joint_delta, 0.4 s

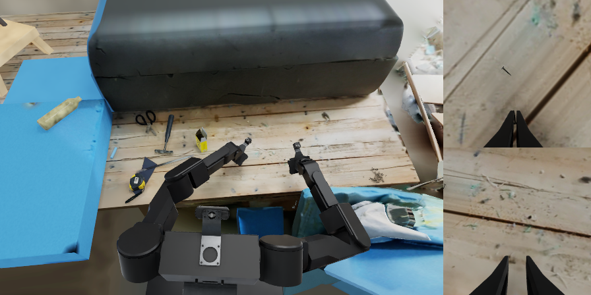R joints -30 52 34 -90 -58 -2 51, 517 -343 133, 62 20 -76, 31 -95 0, 17. L joints 59 7 -71 39 54 1 -56, 579 -99 37, 27 -26 -93, -68 -74 1, 3. Camera -168 -41 1265, 55 3 -83, 5 -100 0

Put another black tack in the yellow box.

R502499501498501498499501 L547423529602524515416497
